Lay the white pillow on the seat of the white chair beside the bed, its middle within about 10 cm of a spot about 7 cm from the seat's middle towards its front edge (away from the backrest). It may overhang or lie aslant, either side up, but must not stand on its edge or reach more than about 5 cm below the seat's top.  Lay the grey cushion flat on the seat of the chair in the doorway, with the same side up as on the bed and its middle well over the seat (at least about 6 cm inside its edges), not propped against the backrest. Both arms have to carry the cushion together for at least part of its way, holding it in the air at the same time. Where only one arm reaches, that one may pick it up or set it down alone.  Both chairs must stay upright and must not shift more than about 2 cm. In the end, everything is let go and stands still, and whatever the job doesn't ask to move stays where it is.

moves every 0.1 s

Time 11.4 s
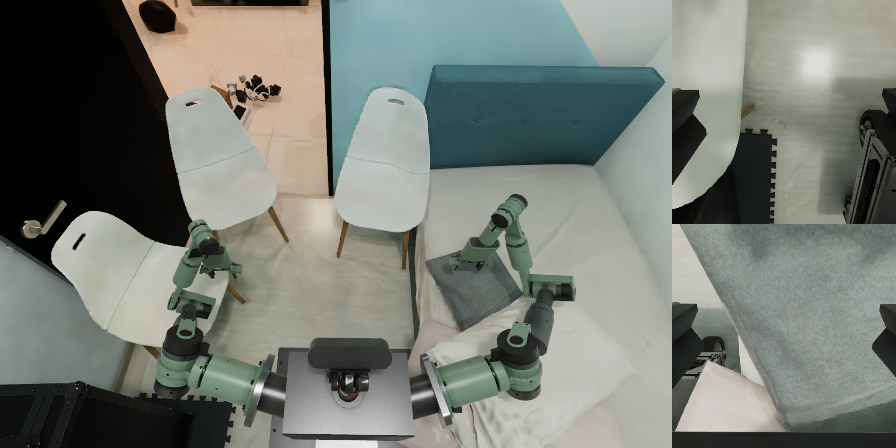C556 R614796397499600502600501498077e657769366 L388811397499600498600501501076e360787363

R515501501500502500500
R531501502499504500500 L501501499
R548503503499506500500 L501502499
R559504505499507500500e552479464
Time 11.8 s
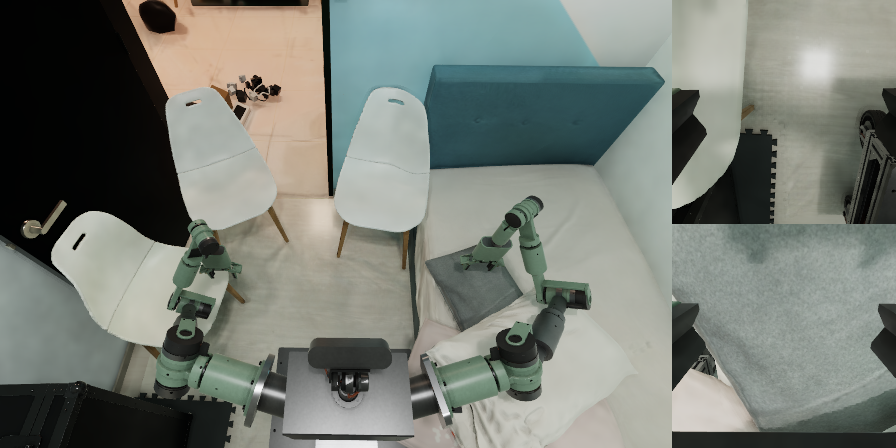C556 R628798398499600501600501494076e667767359 L388811397499600498600501501076e360787363

R566504505499508499500e552474460
R569503504499508499500
R561503503499508500500
R554503503499508500500
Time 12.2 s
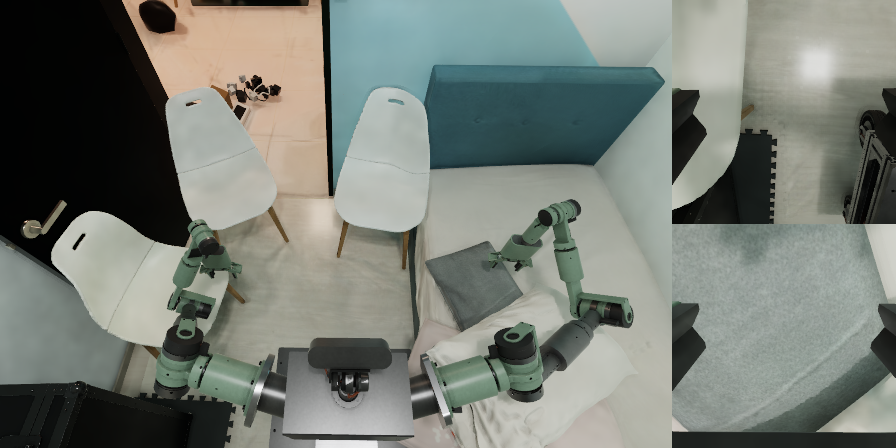C556 R653800400500600500599500484076e683758344 L388811398499600498600501501076e360787363

R538502502499505500500
R525500500500504500500
R511499500
R504499500
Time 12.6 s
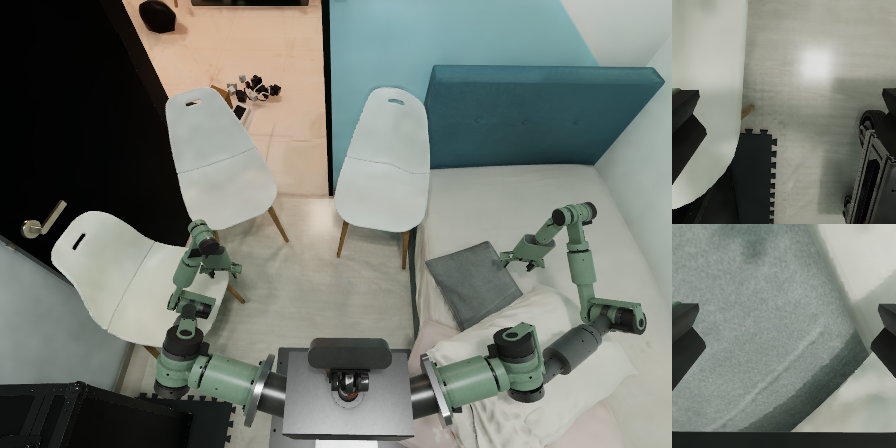C556 R662801400501600500598499480076e687755339 L388811397499600498600501501076e360787363

hold
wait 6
R500508491501499500500
R500517483502499500500
R503523476503499499500
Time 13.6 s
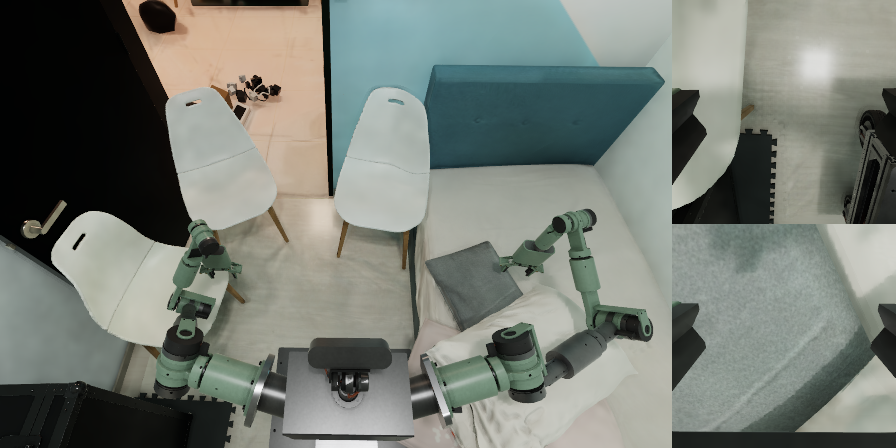C556 R662805396500600502598500481076e690755331 L388811397499600498600501501076e360787363

R505525475504499499500
R510520478504500500500
R514513482504500500500
R519508486505500500500
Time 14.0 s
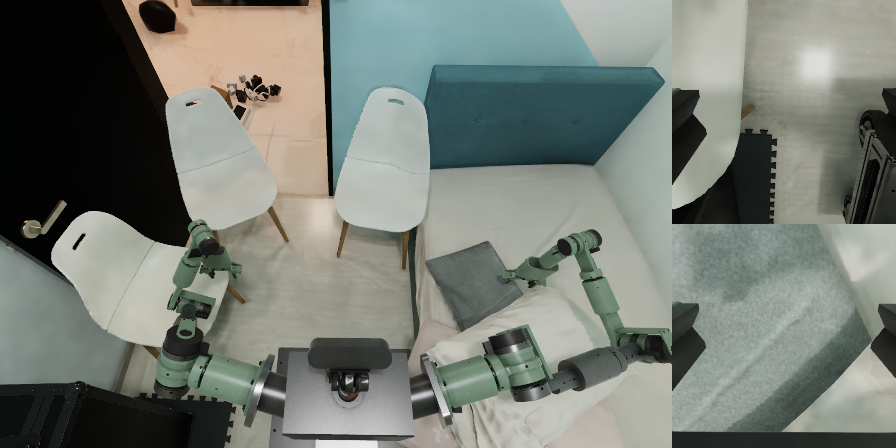C556 R665812389500600509598502481076e697750315 L388811397499600498600501501076e360787363

R522506488505500500500
R525505489504500499500
R526505489504501499500
R521504490504501500500
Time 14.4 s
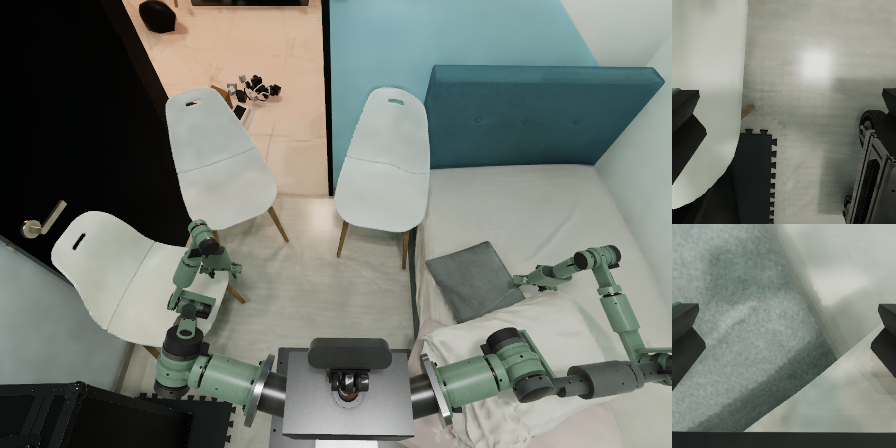C556 R676813386501598519598503482076e699745299 L388811397499600498600501501076e360787363

R517504491503501500500
R509502495
R502501498
hold
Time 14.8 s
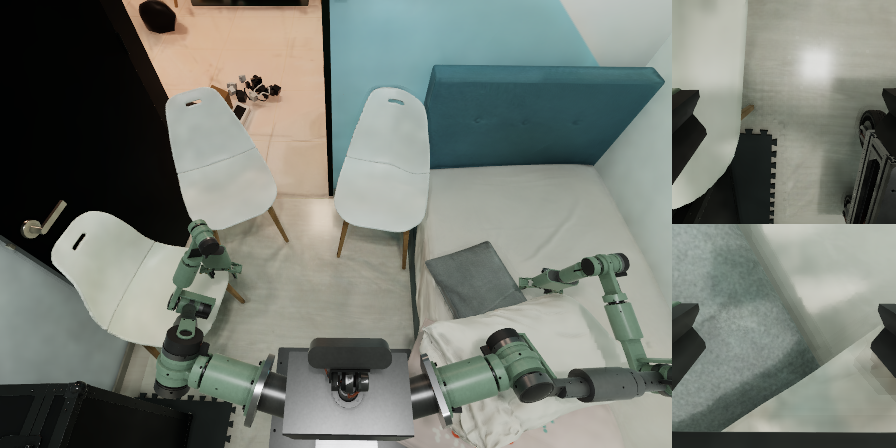C556 R679813384501598521598503481076e699746294 L388811397499600498600501501076e360787363

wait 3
R499487501
R498474503
R503461504498499500500
R509452504497498500500
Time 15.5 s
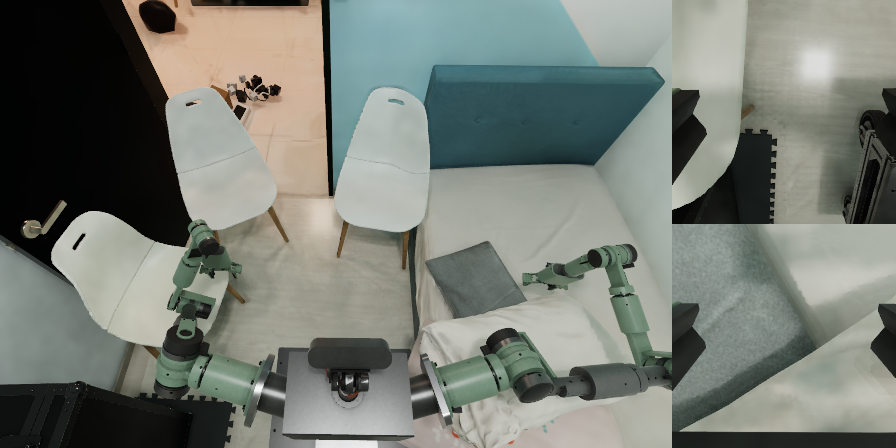C556 R680801384500598518598503482076e700739298 L388811397499600498600501501076e360787363

R522449501493496499500
R533451498490495499500
R535461500489496496500
R532472502488498493500
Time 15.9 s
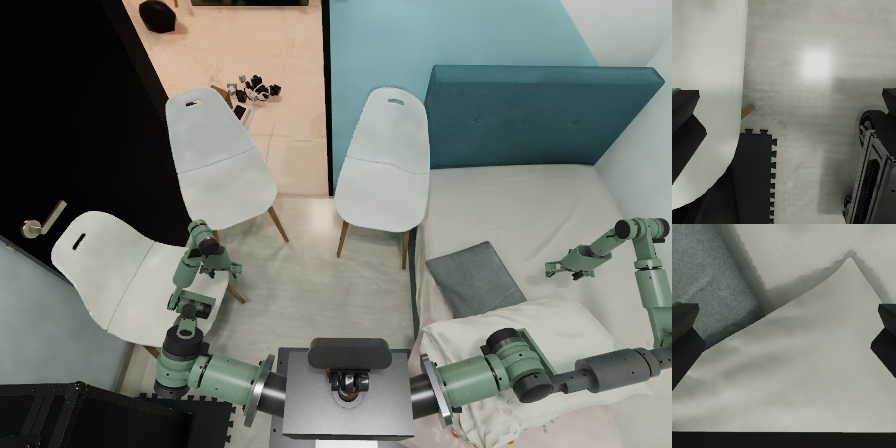C556 R692784384503600503599497487076e699717308 L388811397499600498600501501076e360787363

R528491508488499487500
R525506512488500482500
R521523514487502477500
R518534516488503474500
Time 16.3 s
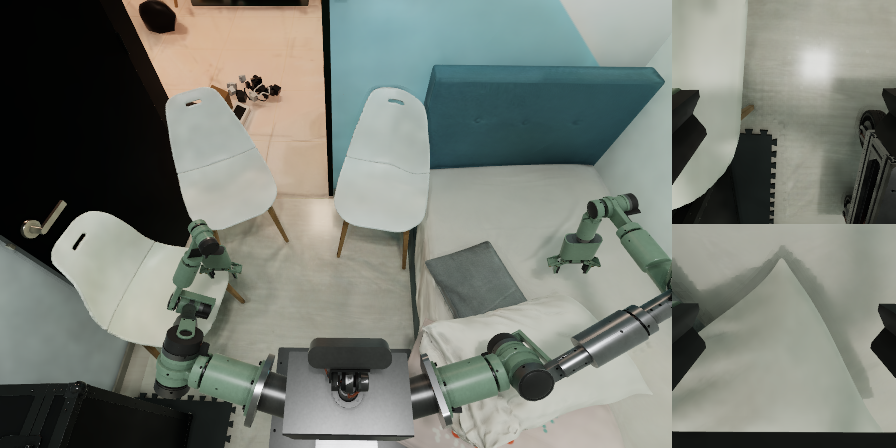C556 R702786389525596488595473487076e690687325 L388811397499600498600501501076e360787363

R516538517487502473500
R517538517487502473500
R514534515488501477500
R511529513490500480500
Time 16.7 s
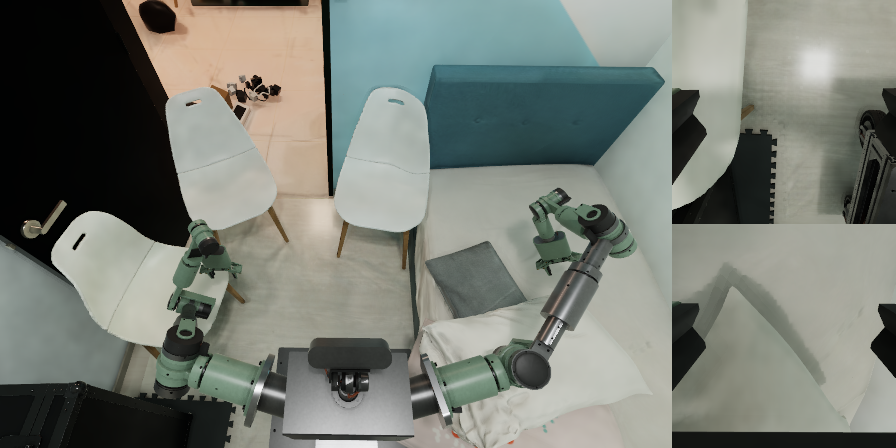C556 R709802396559574469576436492076e666688363 L388811397499600498600501501076e360787363

R507521509493500486500
R504514506495500491500
R503506503498501496500
R501502501
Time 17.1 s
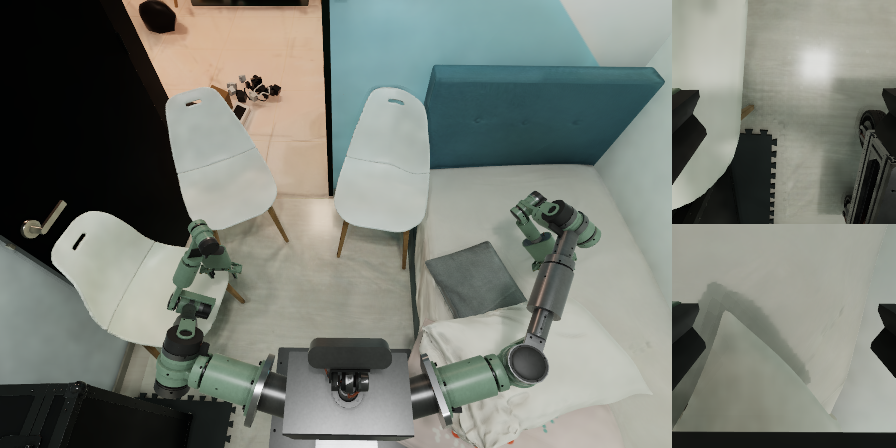C556 R710807398567566465569427495076e657697374 L388811397499600498600501501076e360787363

hold
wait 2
R502506501497498496500
R503513501495496492500
R504521501492495487500
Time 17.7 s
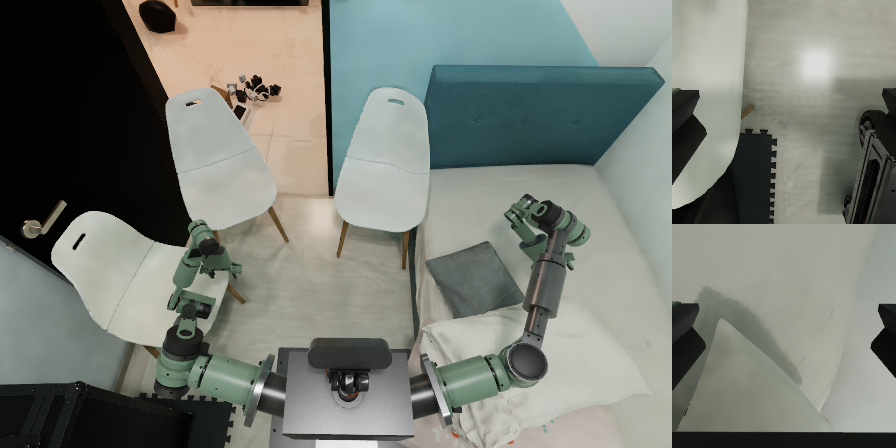C556 R711810399571561465565424499076e653701377 L388811397499600498600501501076e360787363

R506525502490494484500
R505524501491494486500
R504521501492495488500
R503515501494497491500
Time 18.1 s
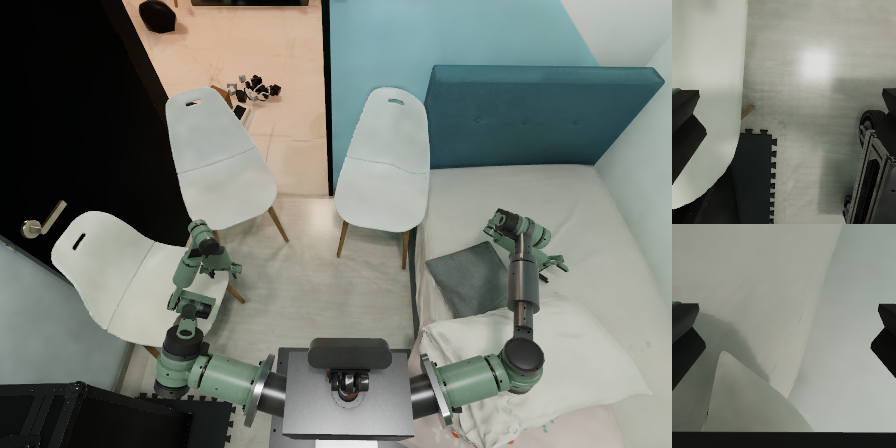C556 R714819399585538464546412515076e641721387 L388811397499600498600501501076e360787363

R501511500496498494500
R501505500499499497500
R501502500
hold
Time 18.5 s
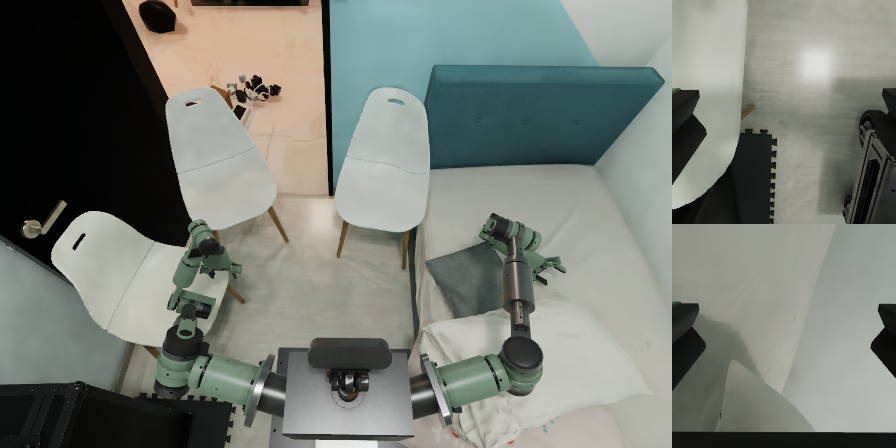C556 R714821399587534464542411517076e638727388 L388811397499600498600501501076e360787363

hold
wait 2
R499504488494499502500
R499507477488498504500
R498507473487498504500
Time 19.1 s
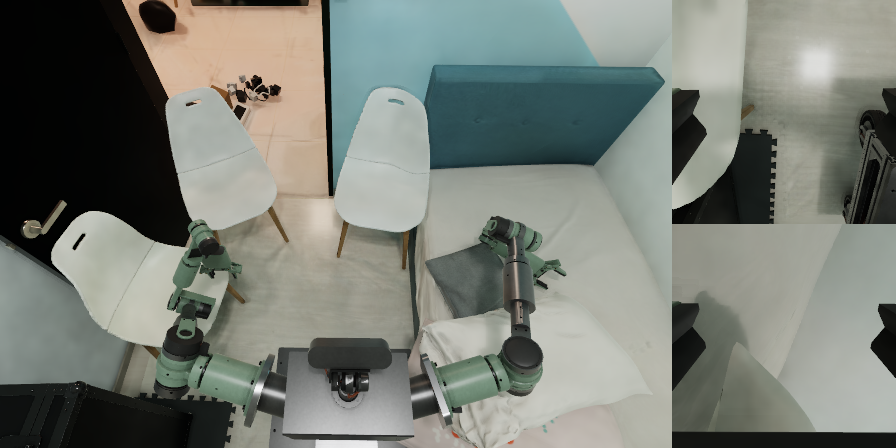C556 R714823394587533463544415527076e639728388 L388811397499600498600501501076e360787363

R498506471487498503500
R497502474489499502500
R495498477491500500500
R494496479493500499500
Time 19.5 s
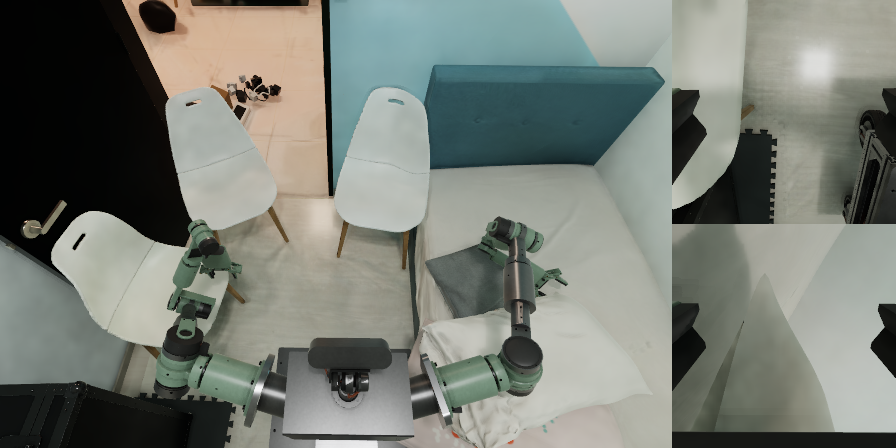C556 R713824385586530460546420539076e640728387 L388811397499600498600501501076e360787363

R494495479493500498500
R495492485494500497500
R496490489496500496500
R498494494498500498460
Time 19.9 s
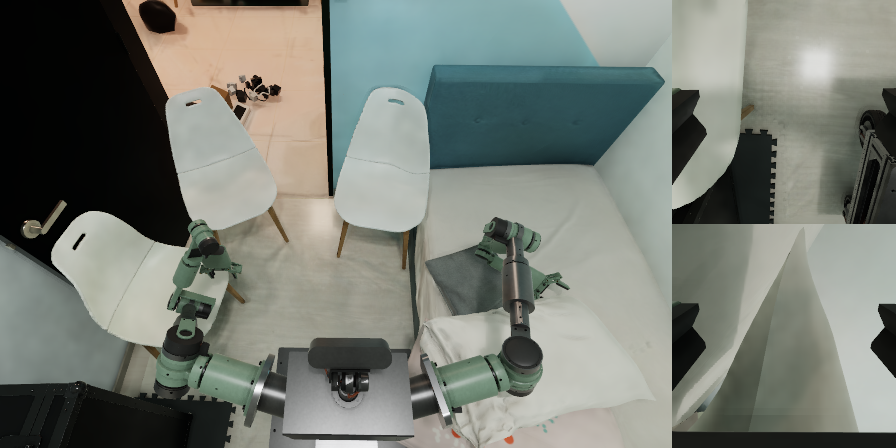C556 R711820378588522458542421545072e638728388 L388811397499600498600501501076e360787363

R499499498499500500460
R499500500500500500460
R500500500500500500460
R500500499499500500460
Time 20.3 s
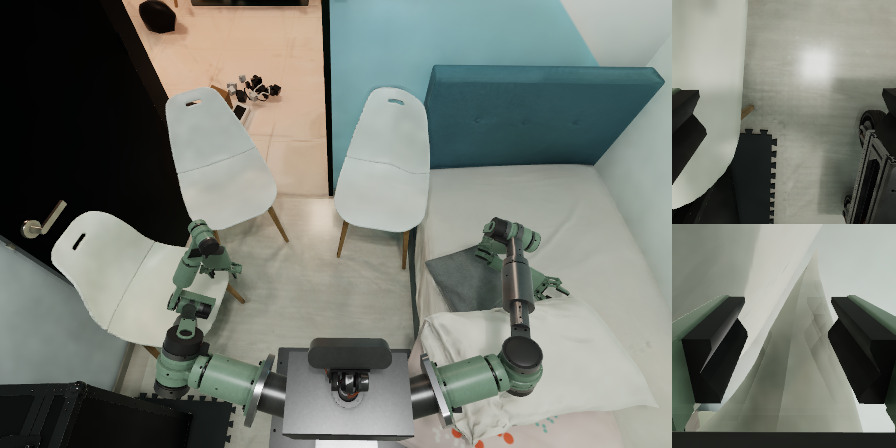C556 R711820378588522458542421545041e638728388 L388811397499600498600501501076e360787363

R500500499499500500460
R500500500499500500460
hold
hold
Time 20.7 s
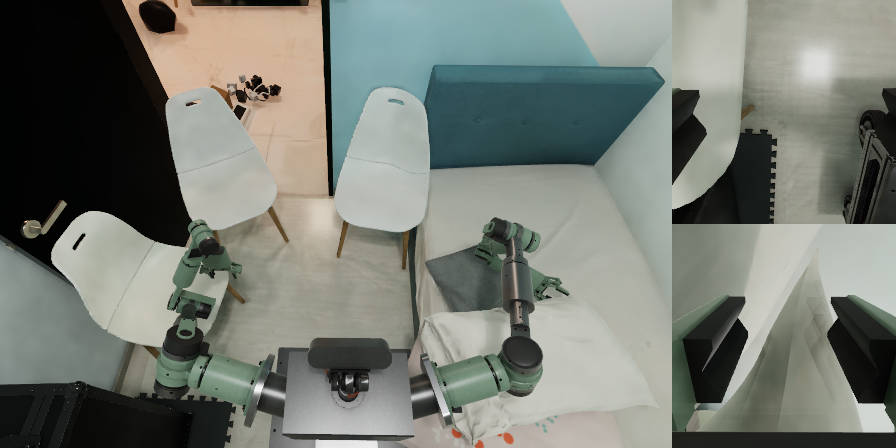C556 R711820378588522457542421545041e638729388 L388811397499600498600501501076e360787363

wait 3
R500505500502501502535
R500509500503503504535
R499510500504503504533
R499510500505503503515
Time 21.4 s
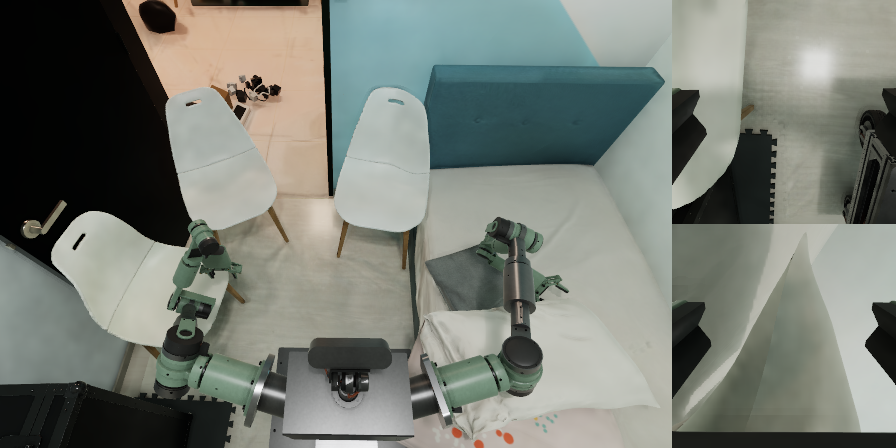C556 R710823377585527455547423544074e640728387 L388811397499600498600501501076e360787363

R500506500504502501500
R500502500503501500500
hold
hold
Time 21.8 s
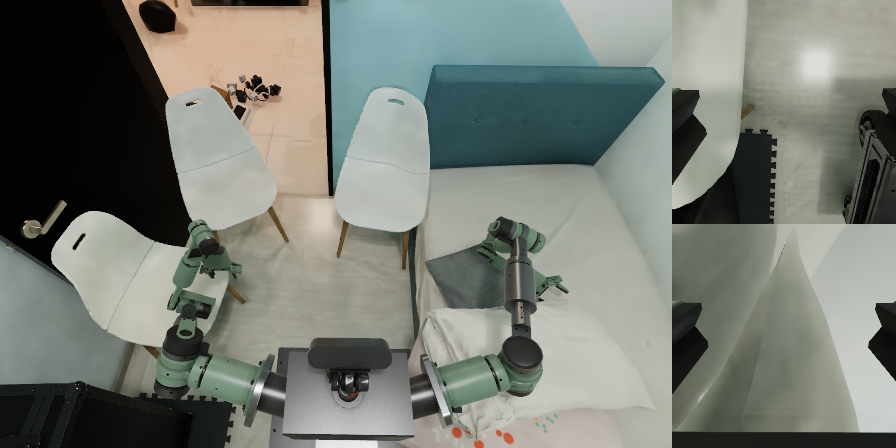C556 R710823377584528455548423542075e641728387 L388811397499600498600501501076e360787363

hold
hold
hold
hold
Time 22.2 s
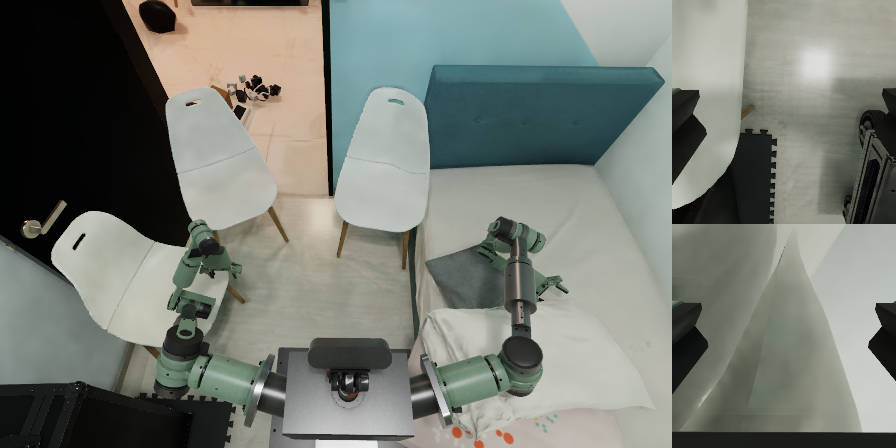C556 R710824377584529455548422541075e641728387 L388811397499600498600501501076e360787363

hold
R500499497500502499500
R500498494500505499500
R500499496500503500460
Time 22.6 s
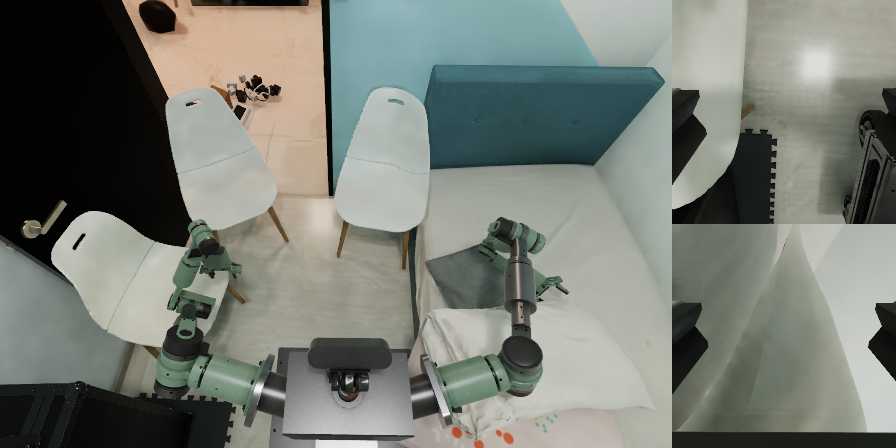C556 R710823376583528452549422539070e641728387 L388811397499600498600501501076e360787363

R500500499500501500460
R500500501500500500460
R500500500500500500460
R500500499500500500472
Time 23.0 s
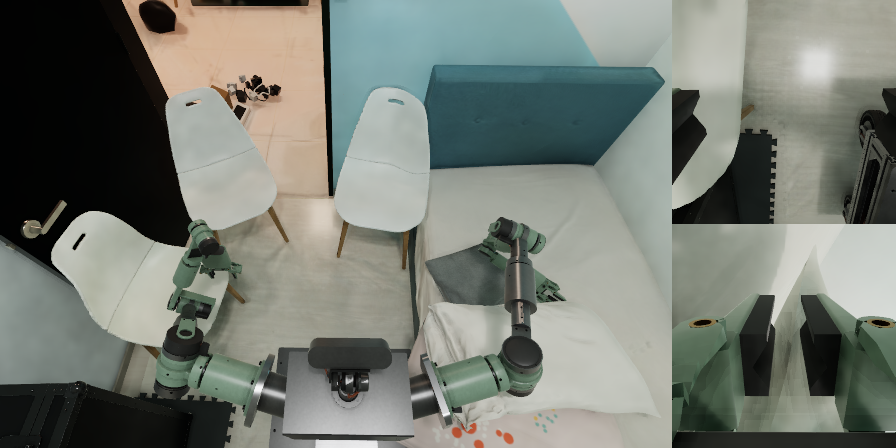C556 R710823376583529452549422538006e641728387 L388811397499600498600501501076e360787363

R500500499500500500487
hold
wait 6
R500500500500500500540
R500500500500500500540
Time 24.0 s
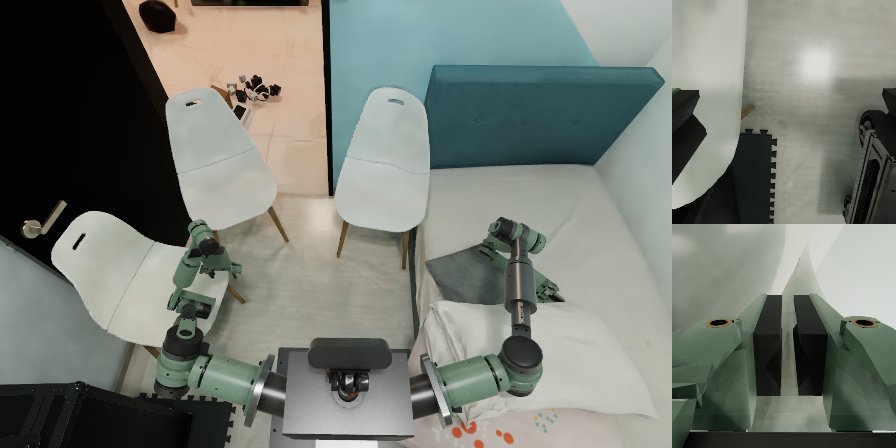C556 R710824376583529452549421538016e641728387 L388811397499600498600501501076e360787363

R500500500500500500540
R500500500500500500540
R500499500500500500535
R500500500500500500525
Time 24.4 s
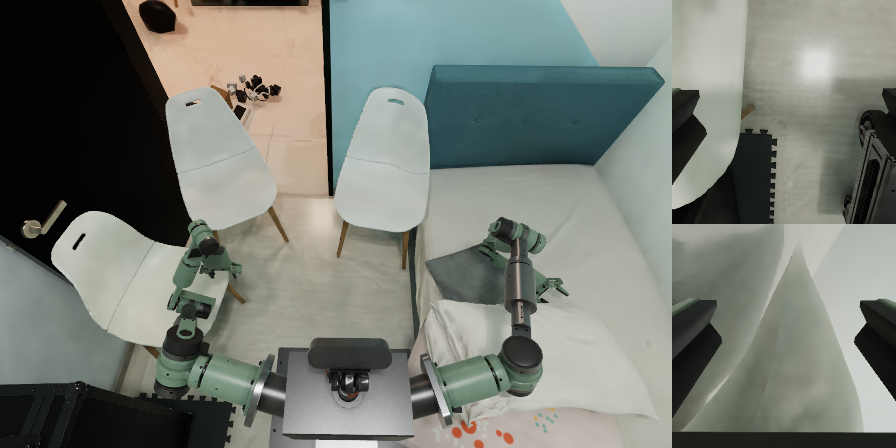C556 R710824376583529452549421538065e641728387 L388811397499600498600501501076e360787363

R500500500500500500510
hold
hold
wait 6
R507499509504502499500
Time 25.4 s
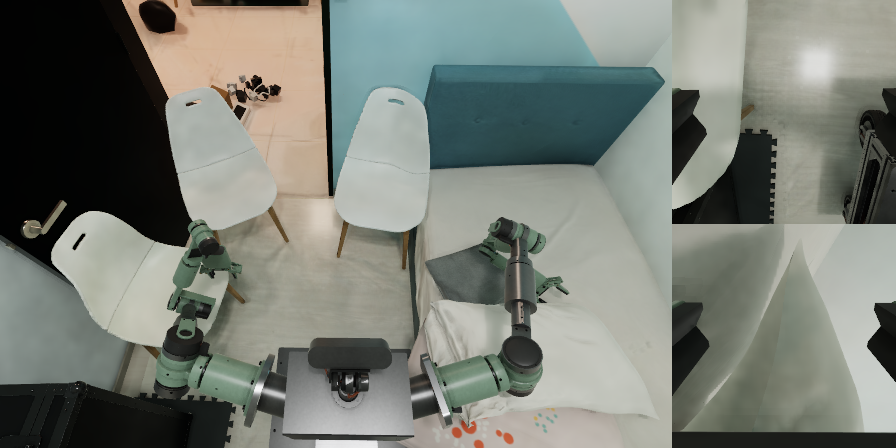C556 R710824376583529452549421538074e641728387 L388811397499600498600501501076e360787363

R513498519508504498500
R517497524510504498500
R518497524510505498500
R514497518508504498500
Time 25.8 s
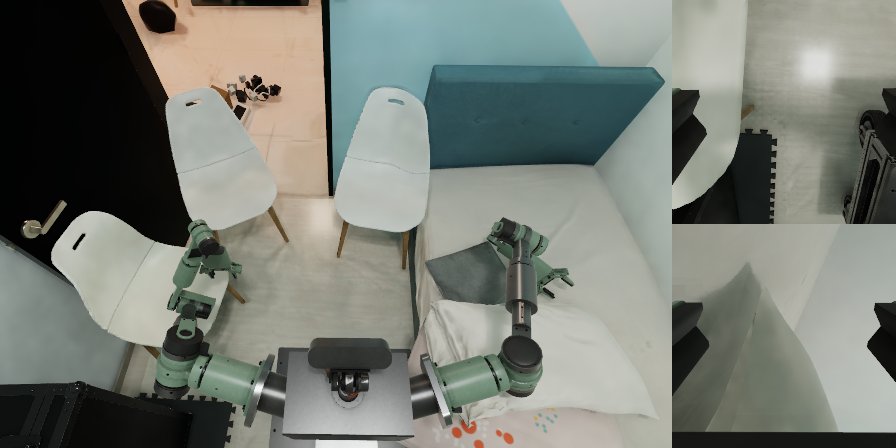C556 R717822386581533451548415523074e643730386 L388811397499600498600501501076e360787363

R509498512505503498500
R504499506
R501500502
hold
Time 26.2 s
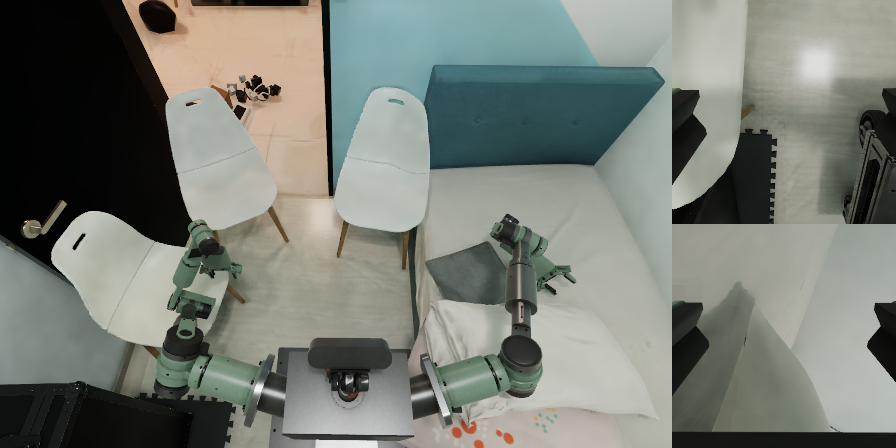C556 R719822388580533450548414519074e644731386 L388811397499600498600501501076e360787363

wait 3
R499503490497501503500
R497506480493502505500
R497506476493502505500
R498506475493502505500
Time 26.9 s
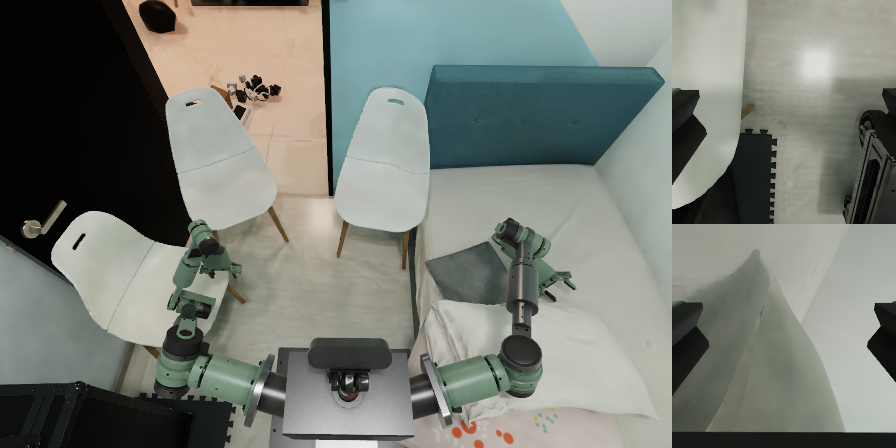C556 R718824380577534446554420525074e646731385 L388811397499600498600501501076e360787363

R502504479494502504500
R505504482496502503500
R507503485
R509502486499501501500
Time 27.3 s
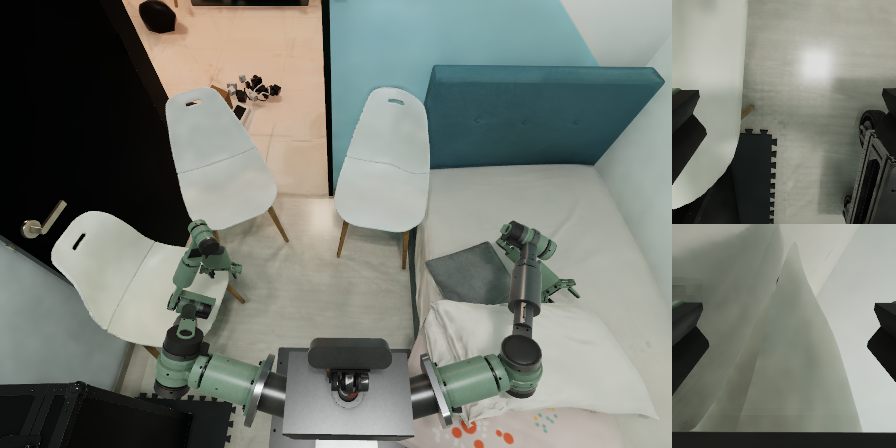C556 R719825373574534442558423528074e649731383 L388811397499600498600501501076e360787363

R511501487
R512501487
R511501488499500500500
R509501490
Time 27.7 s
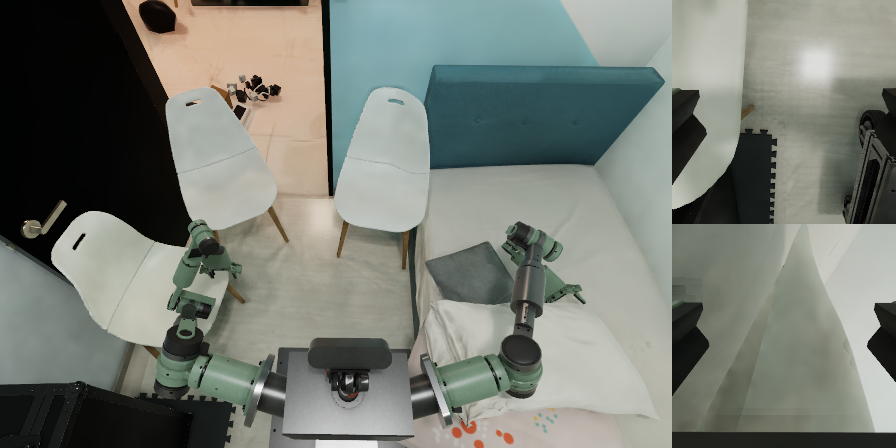C556 R723826368573534441559424528074e653730381 L388811397499600498600501501076e360787363

R505500495
R502499499
hold
hold
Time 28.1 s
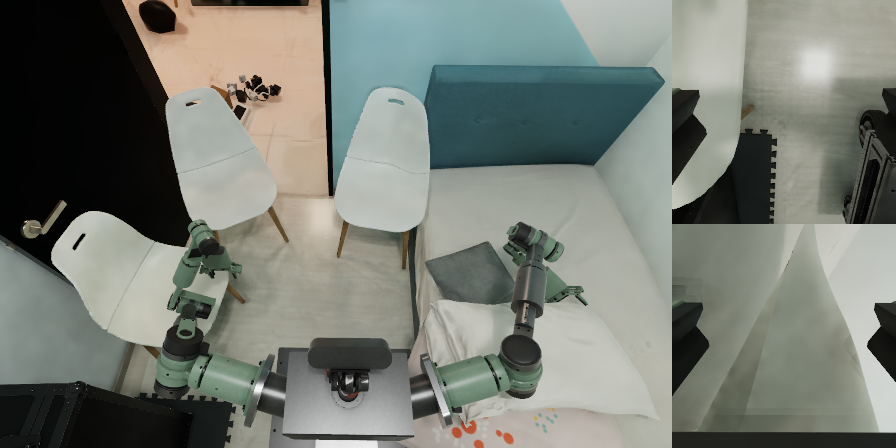C556 R724826367573534441559424529074e653730381 L388811397499600498600501501076e360787363

R500500500500500500460
R500500500500500500460
R500500500500500500460
R500500500499500501460
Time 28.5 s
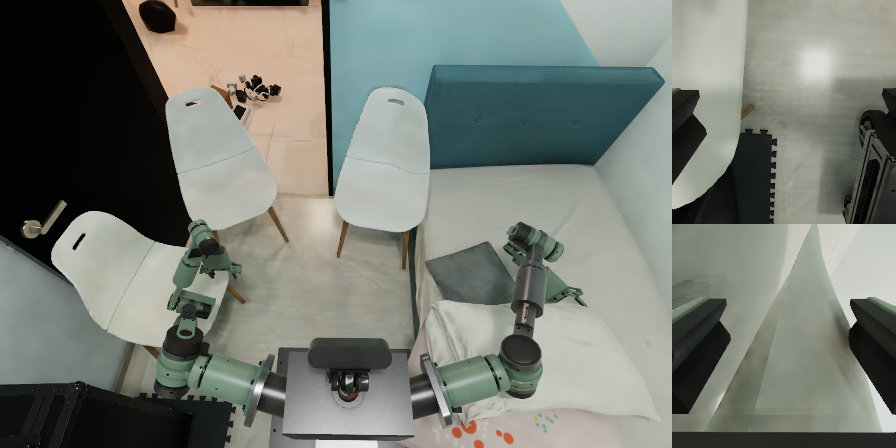C556 R724826367573534441558424528057e653730381 L388811397499600498600501501076e360787363

R500500500499500501460
R500500500499500500460
hold
hold
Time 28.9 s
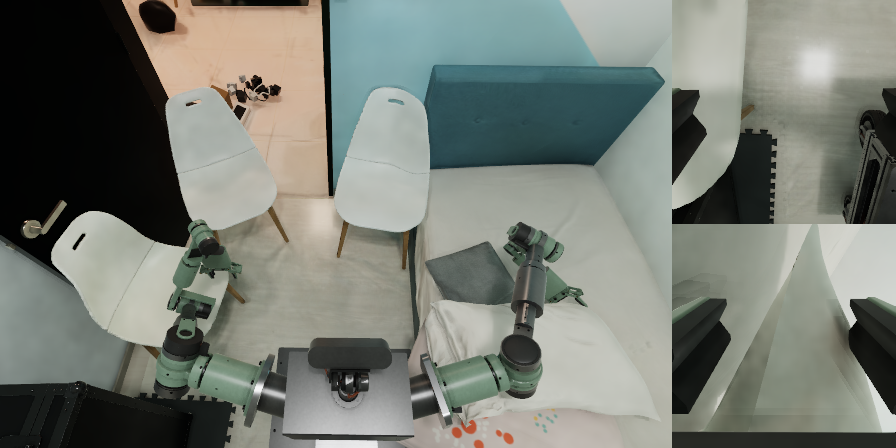C556 R724826367573534441558424527057e653730381 L388811397499600498600501501076e360787363

hold
hold
R500493499499500498490
R500485499497500495490
R499477501496500493490
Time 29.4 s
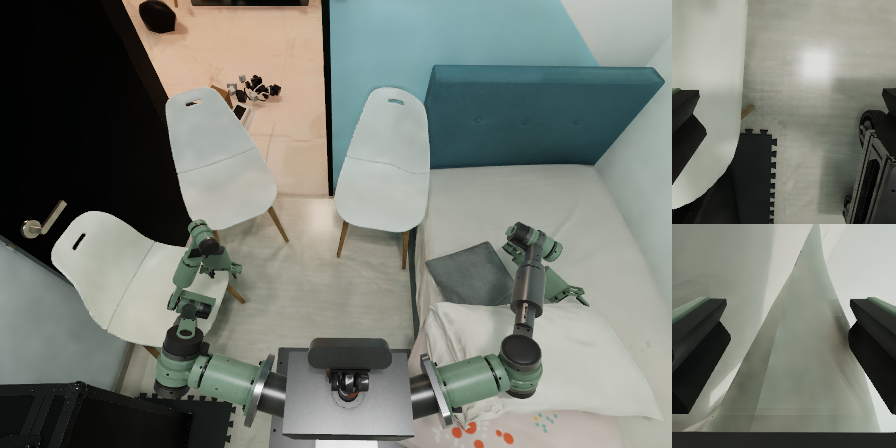C556 R725822366574529440555421529057e652730381 L388811397499600498600501501076e360787363

R499471503495500492490
R496469505495499494490
R493469507496497496490
R493473508496496498490
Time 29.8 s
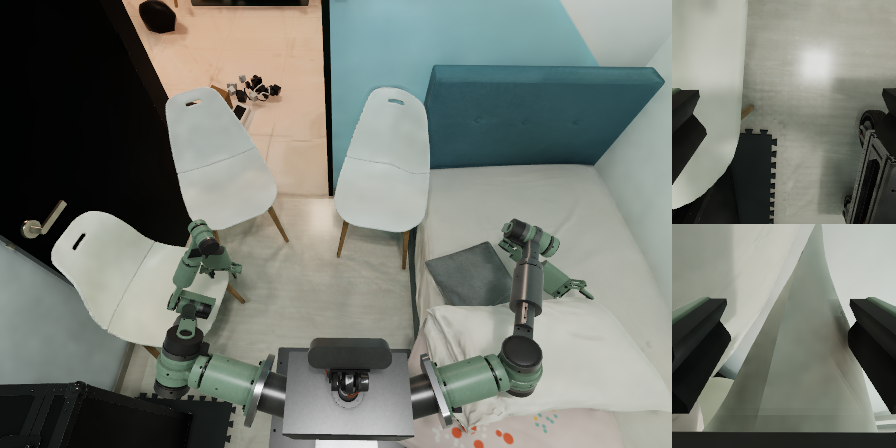C556 R723811368577520440548419534057e649727383 L388811397499600498600501501076e360787363

R495477508497497499490
R496484505
R497489503498499500490
R499495501
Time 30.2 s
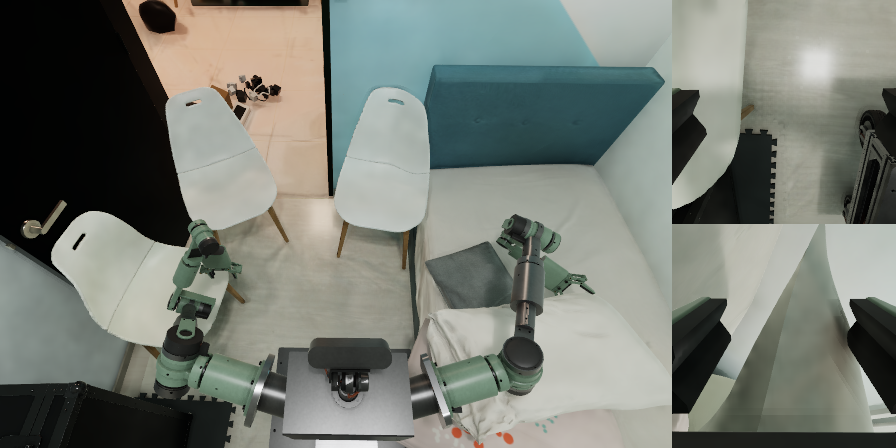C556 R721804370579517441546419538057e648722384 L388811397499600498600501501076e360787363

R500498501
hold
hold
hold
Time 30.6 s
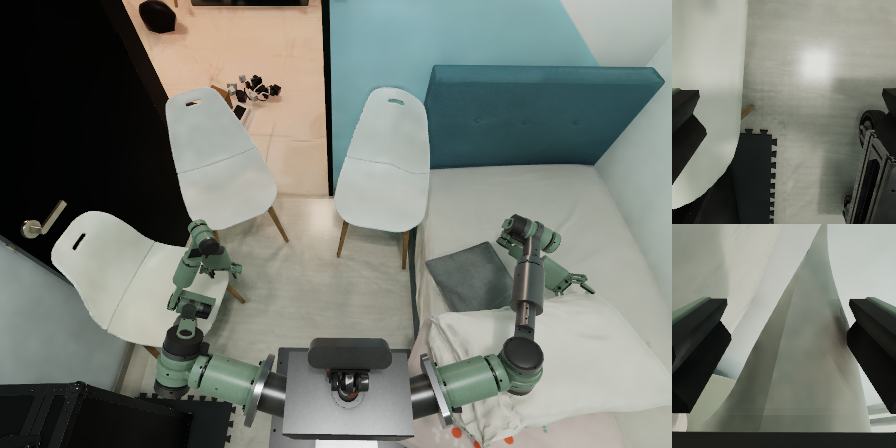C556 R721804370579517441546420538057e648722384 L388811397499600498600501501076e360787363

hold
hold
hold
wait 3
R491499508500497500490
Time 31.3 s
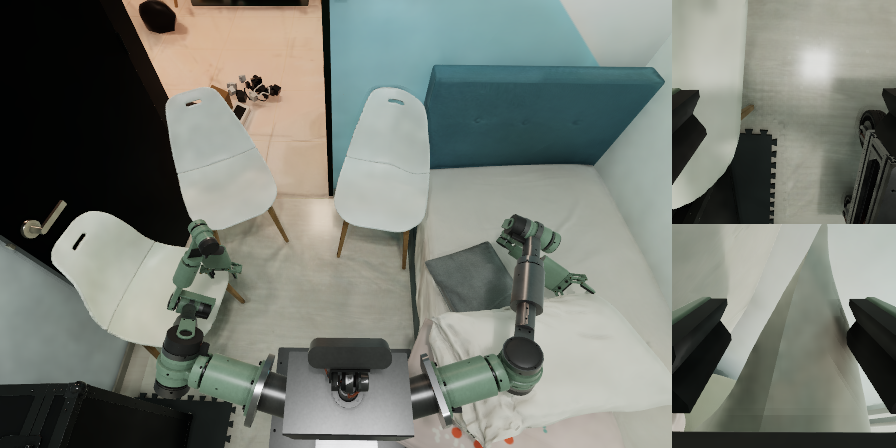C556 R721804371580517442546420539057e647721384 L388811397499600498600501501076e360787363

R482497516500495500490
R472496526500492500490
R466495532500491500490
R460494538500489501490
